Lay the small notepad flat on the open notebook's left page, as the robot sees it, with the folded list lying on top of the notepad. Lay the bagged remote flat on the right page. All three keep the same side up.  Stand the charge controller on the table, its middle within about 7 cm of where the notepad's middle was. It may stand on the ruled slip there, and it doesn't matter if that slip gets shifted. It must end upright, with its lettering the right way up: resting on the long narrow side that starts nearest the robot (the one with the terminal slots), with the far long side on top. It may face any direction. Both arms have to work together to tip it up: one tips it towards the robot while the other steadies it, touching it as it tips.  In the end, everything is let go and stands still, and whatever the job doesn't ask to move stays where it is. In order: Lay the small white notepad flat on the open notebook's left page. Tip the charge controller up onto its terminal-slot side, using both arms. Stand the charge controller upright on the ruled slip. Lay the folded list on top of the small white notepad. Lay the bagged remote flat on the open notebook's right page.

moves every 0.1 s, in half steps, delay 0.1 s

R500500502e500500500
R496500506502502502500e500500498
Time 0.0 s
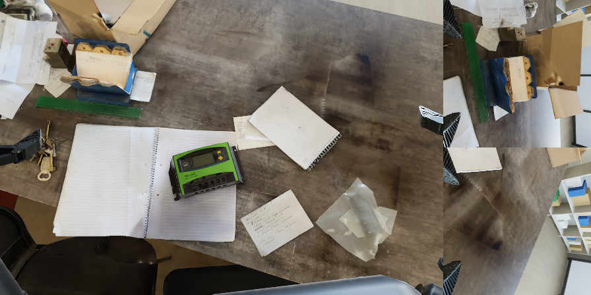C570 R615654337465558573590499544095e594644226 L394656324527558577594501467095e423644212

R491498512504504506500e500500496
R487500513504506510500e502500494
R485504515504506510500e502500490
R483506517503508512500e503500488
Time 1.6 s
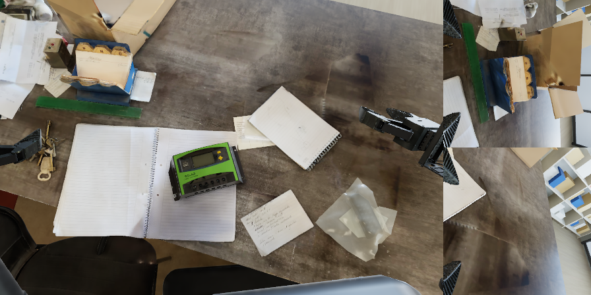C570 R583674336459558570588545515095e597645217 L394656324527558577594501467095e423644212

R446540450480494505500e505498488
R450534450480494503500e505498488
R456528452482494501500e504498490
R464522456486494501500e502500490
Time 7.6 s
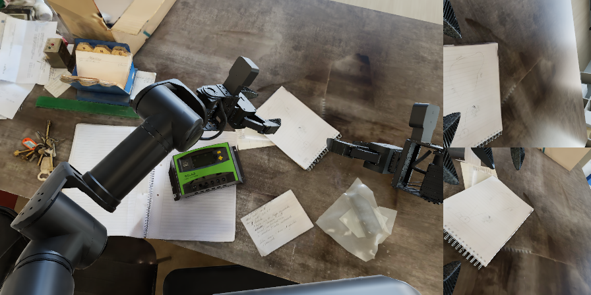C570 R569683321452568556586550512095e639600219 L536687346572561533553483417095e440627260

Re512438539
R502496502e508444540
R504492506e504454534
R503486512e501464528
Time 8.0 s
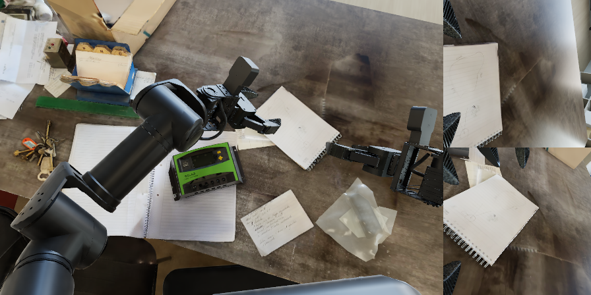C570 R570685319453569554586550511095e641589226 L536687346572561533553483417095e440627260

R499484516e501470524
R497482518
R497480518
R498488510
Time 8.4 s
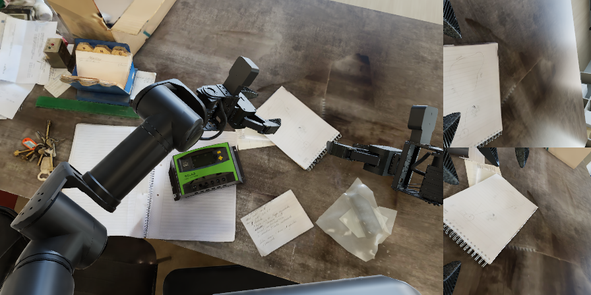C570 R570683321453569555586549513095e641586229 L536687346572561533553483417095e440627260

hold
hold
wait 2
R498520502500500500460 L500520500
R498540504500500500460 L500540502
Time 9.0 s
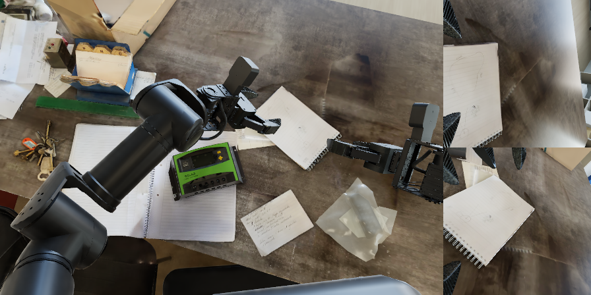C570 R570684322453568556586549513083e641588230 L536689347572561534553483417095e441627259

R494552500498500500460 L500554496
R494548498498500500473 L500550494
R494532498500500502490 L502532494
R496528496 L500526496
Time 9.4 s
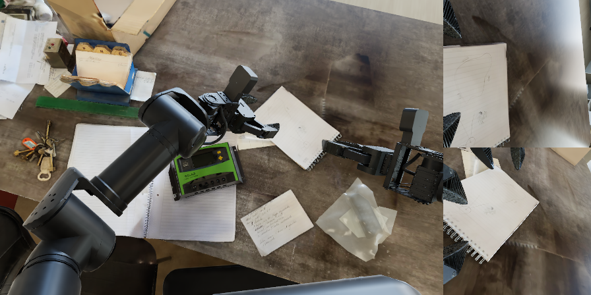C570 R569691322453568556586550513050e639591232 L536696346572561533554483417095e443629259

R496528496 L502524496
R496522496 L500522494
R494518498 L502518494
R494516500 L502514496e500494506
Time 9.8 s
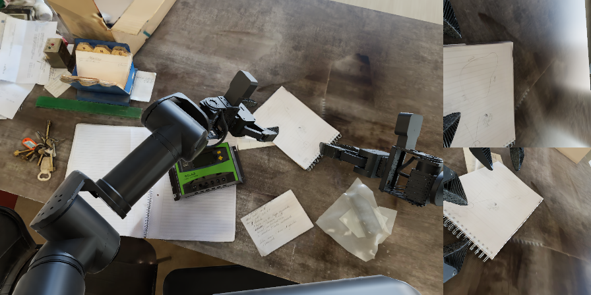C570 R569695323453568556586550513049e638594233 L538700345572561533553482417095e445629259

R494512498 L502512496e498492506
R494508500 L498506500
R492508500 L500504496
R492508498 L502504494
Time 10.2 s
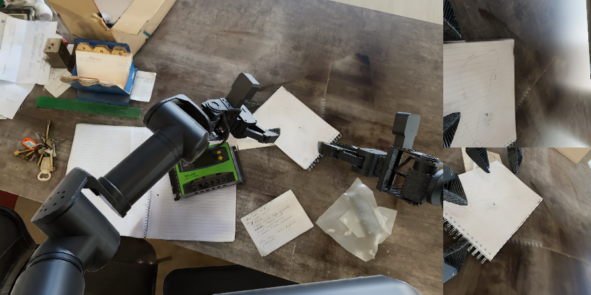C570 R568695323452567557586550513049e638595234 L538701345572561534553483417095e445628259

R490508498 L504504492
R488508499 L508504490
R490508498 L508504490
R490508496 L509502488
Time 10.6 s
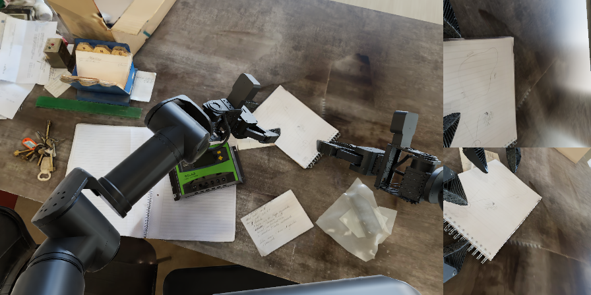C570 R567695324453567557586549513050e638595234 L538701346571562535554484418096e445629259

R490508494 L509502488
R490508494 L509502488
R490508492 L511502488
R490508492 L511502488
R492508492 L509502488
R492508492 L509502488
R490508492 L511502488
R490508492 L511502488
R492508492 L509502488
R492508492 L509502488
R490508492 L511502488
R486504495 L508500490
R482498497 L506496490
R482494499 L509492488
R480490499 L513488489
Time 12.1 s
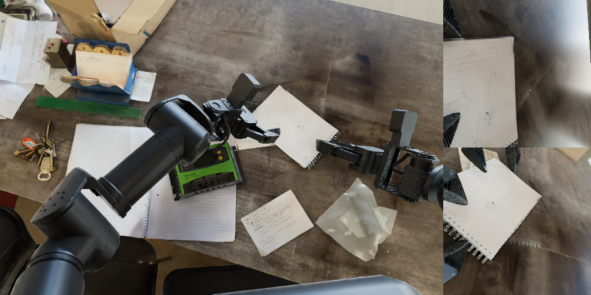C570 R567695324454569556587549511050e638595235 L537701345570562534555484418096e444628259

R482480501 L514478491
R484470501 L514470491
R488444507 L514448493
R488426509 L514432493
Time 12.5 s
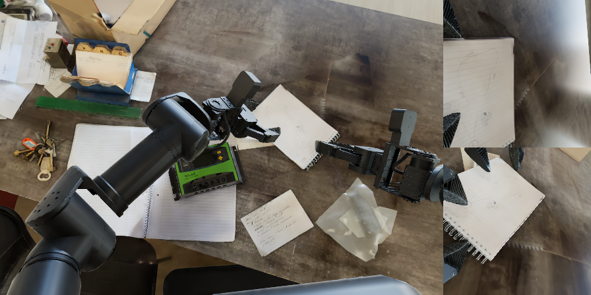C570 R566692323454570555587549511050e638593234 L537696345570563534555483418096e442627260

R489444514 L514448495
R489472512 L516476493e492490508
R488488505 L515496489e498494506
R488488505 L513496489
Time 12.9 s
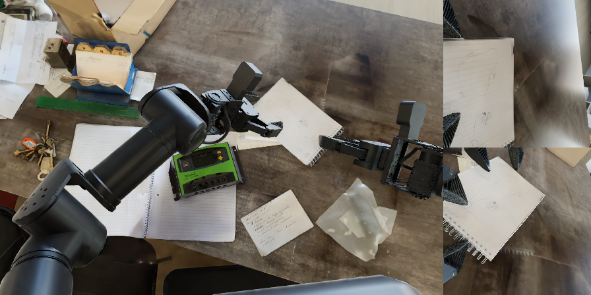C570 R566686324454569555587549511050e640590233 L537690346570562535555484418096e440626261

R488490507 L513496489
R488490507 L515496489
R488490507 L515496489
R488490505 L515496489
R488490505 L515496489
R488490505 L515496489
R488490505 L515496489
R488490505 L515496489
R488490505 L515496489
R484488505 L509496486498500498500
R478488503502496502500 L503496484
R470488499502494502500 L493494478498500496500
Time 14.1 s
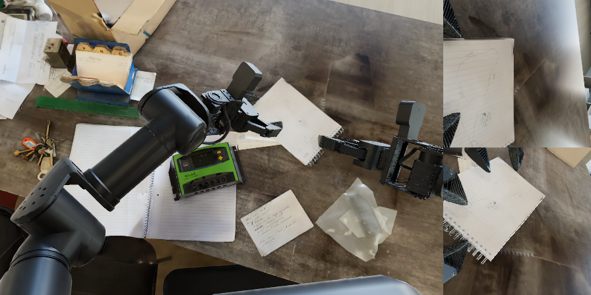C570 R565686323453569555586549512050e639590233 L536690345569562536556484419096e437626260

R464488496502494502500 L487494475498498496500
R456484494502492502500 L479490471498496498500
R452480492502492502500 L473486469498496498500
R450470492502492502500 L471476467498496496500
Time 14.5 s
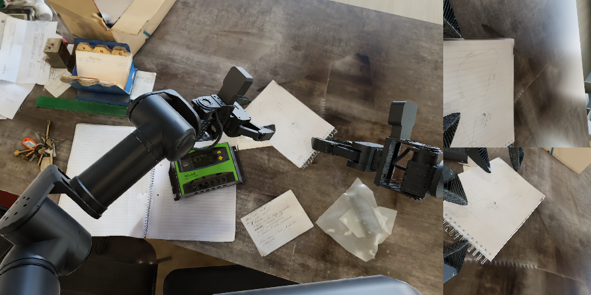C570 R558684321451569553586549516050e639590234 L528688342568563539560484422096e430627256

R448466490502492502500 L469472467498496496500
R448462492502492502500 L469468467500496496500
R448460492502490502500 L469468467500496496500
R448464492502490502500 L469472467498496498500
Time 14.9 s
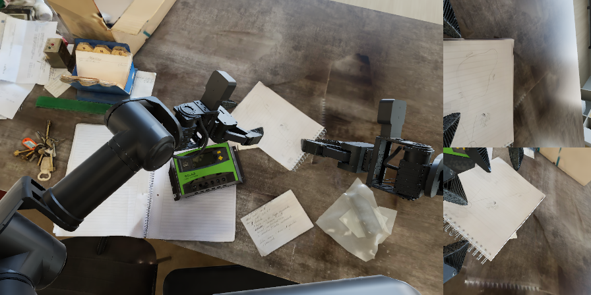C570 R550678318448570550585548520050e639591235 L519683337565562543564484425096e421626250

R446468492504490504500 L467476467498496498500
R443474487502490504500 L466480464498496496500
R443480485502490502500 L466486462498496496500
R441482487502490502500 L464492464498496498500
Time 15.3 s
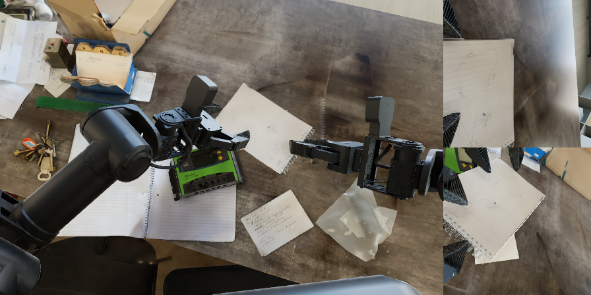C570 R541675316445569547584549525050e637592238 L509680333563562546568484429096e412625243

R441486487502490502500 L466494462498496496500
R441488487502490502500 L466496464498494496500
R441490485502490504500 L466498462498494496500
R441492483502490504500 L466498462498496496500
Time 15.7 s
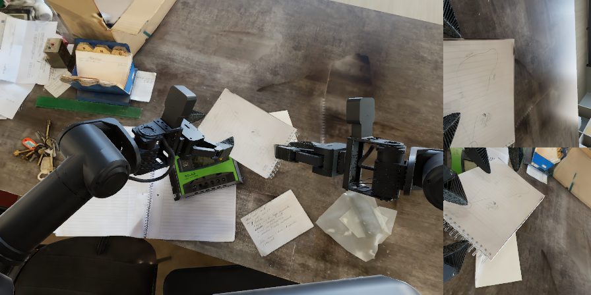C570 R532675313443569544582549530050e635595241 L498680328560562550573484433096e404623235

R441494481500490502500 L466498460498496498500
R441492483500490502500 L466498462498496498500
R441490483500490504500 L466498462498496496500
R439492483500490504500 L466500462498494496500
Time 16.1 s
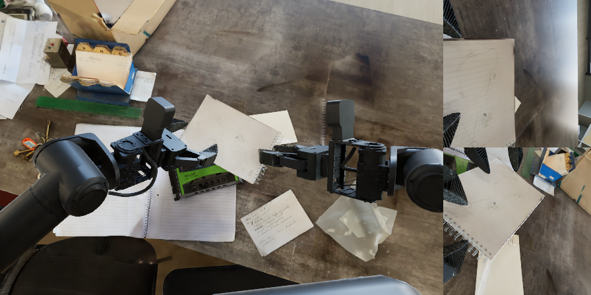C570 R522674310440569540580549535050e631599246 L488680323557562554576484437096e397619227

R441494483502490502500 L466500462498494496500
R441494483502490502500 L468498463498496496500
R441492481500490502500 L468498461498496498500
R441492481500488502500 L468498463498496498500
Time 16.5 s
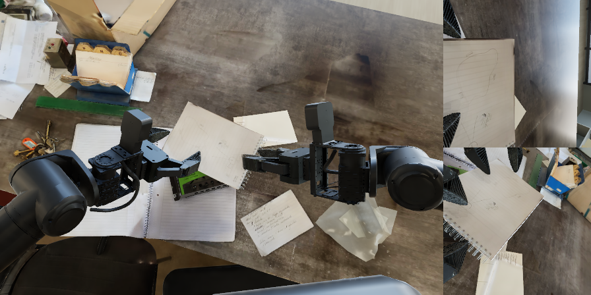C570 R512674307438569537578548540050e627603250 L478680318554562557580485442096e391612220

R441492483500488504500 L468498463498496496500
R441492483500490504500 L468498463498494496500
R443494483500490502500 L468500461498494496500
R441494481500490502500 L468500463498496496500
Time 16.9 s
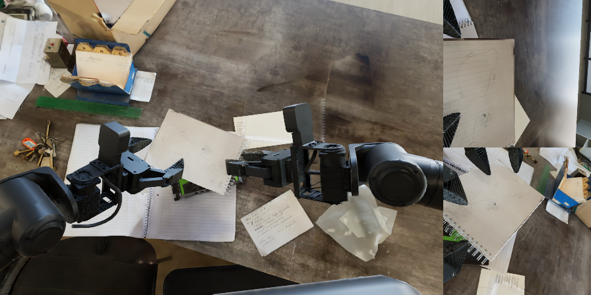C570 R502674304436569532575549545050e622606255 L467680314550561561583484447096e386603214

R441492483500490502500 L468500463496496498500
R441492481500490502500 L470500463498496498500
R441492483502490504500 L470498465498496496500
R441494481500490504500 L468502463496496496500
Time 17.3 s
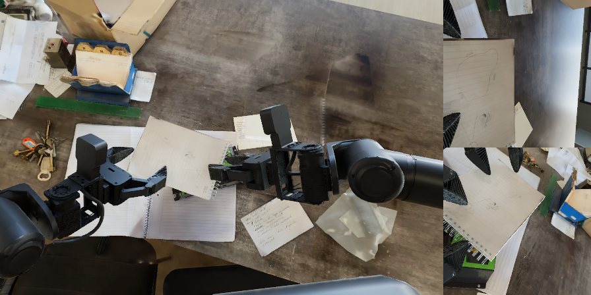C570 R494674302434569529573549549050e616609259 L458680309547562563586484452096e383594210

R441494479500490502500 L470500463498496498500
R441492479500490502500 L470500463498496498500
R441492479500490502500 L470502463498496496500
R441492481500490502500 L470500465498496496500
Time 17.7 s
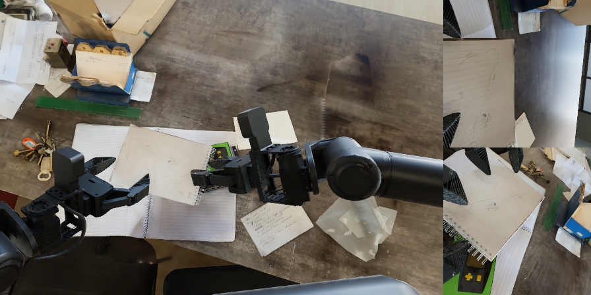C570 R483674299433569525569548553050e608612264 L447680304543562566589484457096e381583209

R439492479500490504500 L468502465498494498500
R439492479500490504500 L468500465498496498500
R439492479500490502500 L470500465498496498500
R439490481500490502500 L469500467498496498500
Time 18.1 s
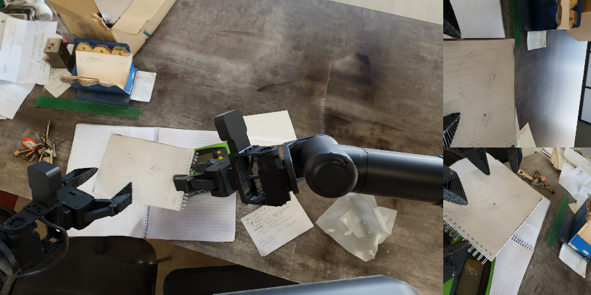C570 R473674296431569521566548557051e600613268 L437680298538562568592484463096e380574208

R439490479500488504500 L469500469498496496500
R439492477500488504500 L469498469500496496500
R439492477500490504500 L469498471500496498500
R439494477498490502500 L469500471500496498500
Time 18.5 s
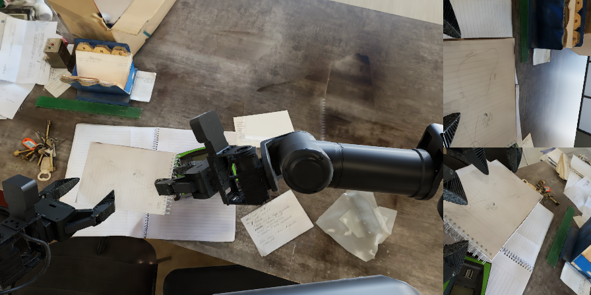C570 R464674294430569518563548561051e593614271 L428680294535562570593484468096e380570208

R439494477498490502500 L469500471500496496500
R439496477500490504500 L469504471500496496500
R439500475500488504500 L469508473500496498500
R441506473500488502500 L469510473500496498500
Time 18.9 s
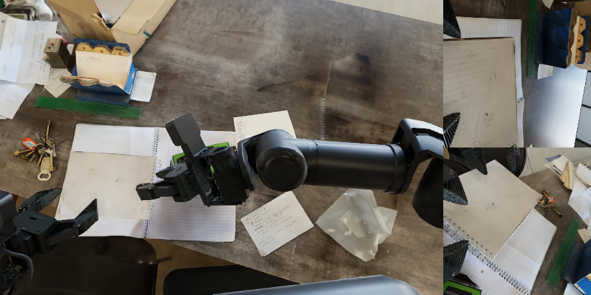C570 R453675291429569513559548565051e582615274 L417682288530562572595484474096e381567208

R441506475500490502500 L471510475500496498500
R449520478498492502500 L479524479500496498500
R457534480498492504500 L487538483
R475544483498494502500 L502546490
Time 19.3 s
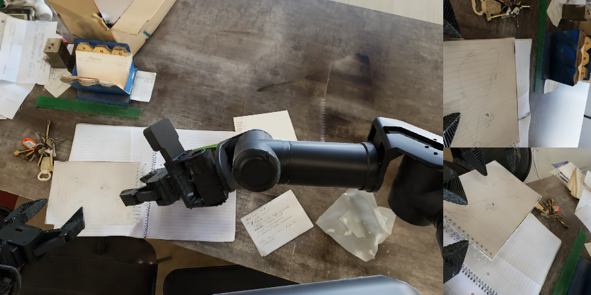C570 R445681289428569510555548568051e575617274 L410689284527562573596484478096e380572207

R485548483 L512546497
R491542486 L518538501
R491534486 L518530503
R491524488 L518520505
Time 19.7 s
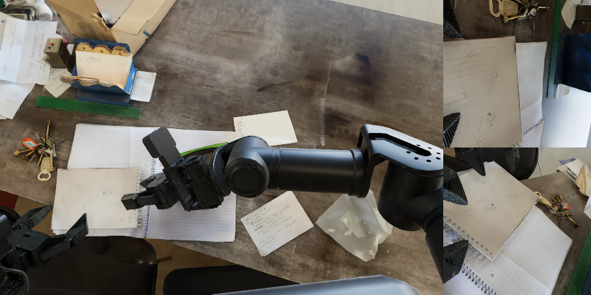C570 R445689289428569509555548568051e573619273 L409697283527563573596484478096e380579205

R491518488 L518512505
R499510488 L512504505
R505504488 L506500502
R510498492 L498494502
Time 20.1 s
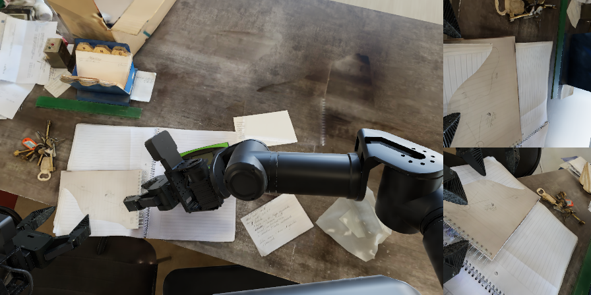C570 R445691288428569508555549568051e573620273 L409699283528562573596483477096e380582205

R516498497 L492492500
R518474501 L486468497
R518450505 L484446495
R512416511502502500512 L490418498500500500466
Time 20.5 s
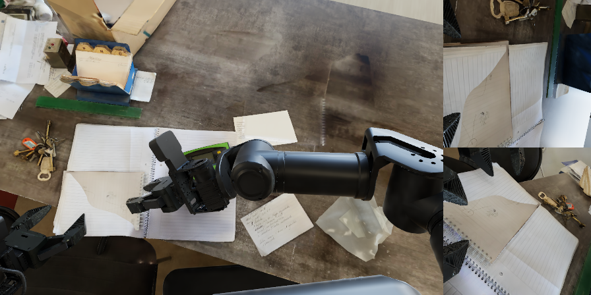C570 R448685287427568507554550568050e576618274 L407693284529561574596483476096e380576206

R510400508502502500512 L496400496498500500466
R506434508502500500510 L498434498500500500471
R504480508 L502480500500500500485
R506506502 L502502496
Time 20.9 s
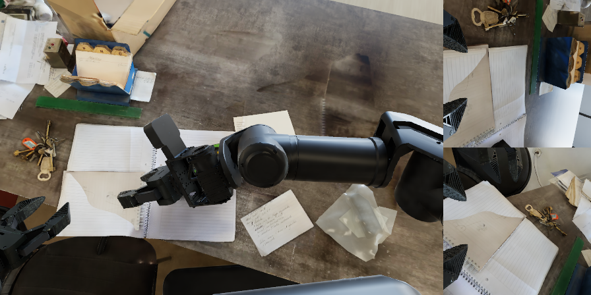C570 R448672288427568508554550568061e579614276 L407680283529561573596483477062e381563207

R506506502
R506506502
R506506502
R504506502
R504506502
R504506500
R504506500
R504506500
R504504500
R504504500
R502504500
R502504500
R502504500
R502504500
R502504500
R502504500
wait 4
R510504498504504500500 L524500509498508498500
R520506497510506498500 L545500518494514496500
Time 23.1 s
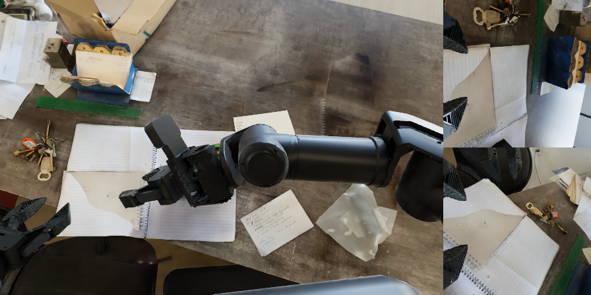C570 R449673289428568510555548568061e580614276 L408681283531563572595482475062e381563207

R526510491510506498500 L555494526494516496500
R524508491508506498500 L555494526496516496500
R526510491508506496500 L553494526496516496500
R524508493510506498500 L555496524494516494500
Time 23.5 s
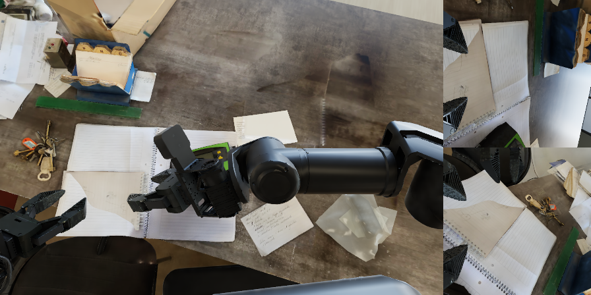C570 R455675288430569520560541569061e585616273 L421681288542565563590477464062e381564208

R524508493510506498500 L555494528494516494500
R526508491510506496500 L555494528496516496500
R524506491510506498500 L557492529496516496500
R524508491508508498500 L557494527496518494500
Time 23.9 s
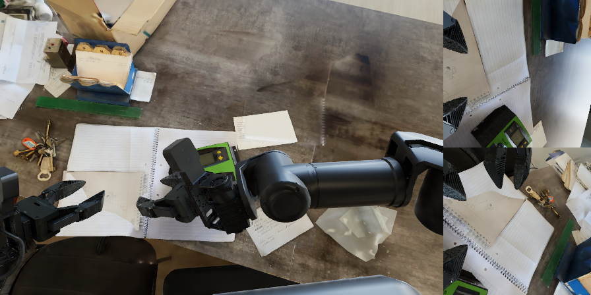C570 R460676287433568529564534569061e589618270 L432680292552567554584471455062e381568209

R526510491508508498500 L555492528496516494500
R524508491510506498500 L551494528496516496500
R526510493510506496500 L555492530496516496500
R524508491508506496500 L553494532496514496500
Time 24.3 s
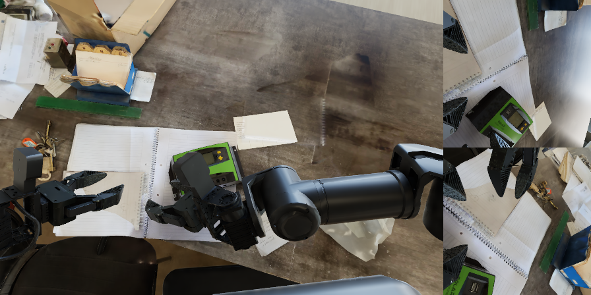C570 R465678286436567538568527568061e592621267 L443680296560567544577466447062e381578210

R524508491508506498500 L553492532496516494500
R524508491510506498500 L553492530496516494500
R526510491510508498500 L553490534498514494500
R524508491508506498500 L555490534496514494500
